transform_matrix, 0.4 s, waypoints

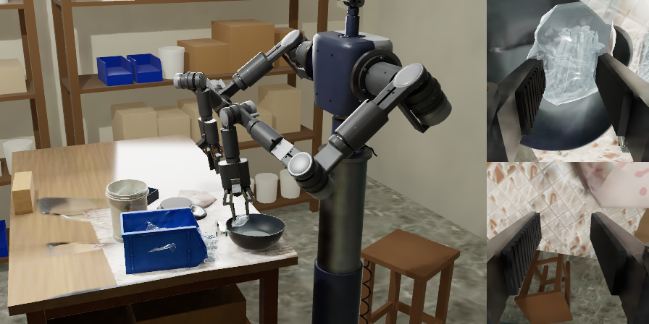R 403 -229 154, -15 -1 -99, 18 -98 -2, 38. L 421 109 109, -12 5 -99, 94 -31 -13, 35. Camera 973 1687 908, -31 -89 -34, -94 33 0
right matrix: 0.972 0.185 -0.146 0.403 0.185 -0.983 -0.011 -0.229 -0.145 -0.017 -0.989 0.154; gripper: 0.038
left matrix: 0.313 0.942 -0.123 0.421 0.950 -0.309 0.046 0.109 0.005 -0.131 -0.991 0.109; gripper: 0.035

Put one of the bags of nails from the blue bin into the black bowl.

right matrix: 0.972 0.184 -0.147 0.404 0.185 -0.983 -0.011 -0.229 -0.147 -0.017 -0.989 0.154; gripper: 0.040
left matrix: 0.322 0.938 -0.126 0.408 0.947 -0.318 0.051 0.112 0.007 -0.136 -0.991 0.107; gripper: 0.028
